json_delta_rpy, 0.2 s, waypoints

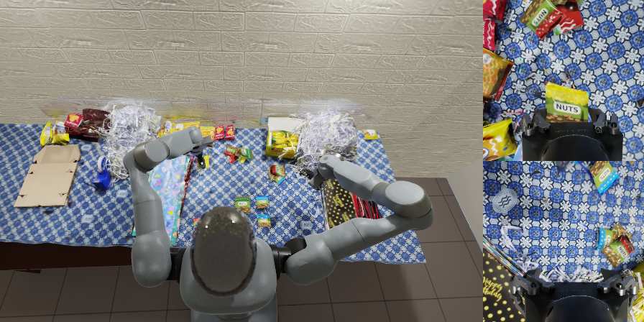R 420 -404 159, 21 6 -98, 70 69 19, 102. L 603 162 77, 8 -3 -100, -96 -29 -7, 73. Camera -90 -27 1339, 48 -3 -88, -4 -100 1

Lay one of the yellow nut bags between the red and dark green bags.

{"right": {"position": {"x": 0.2, "y": 0.1, "z": 0.2}, "rotation": {"roll": 0.0, "pitch": 0.0, "yaw": -0.1}}, "left": {"position": {"x": -1.8, "y": 0.7, "z": -0.2}, "rotation": {"roll": 0.1, "pitch": 0.3, "yaw": -0.1}, "grip": 0.70}}
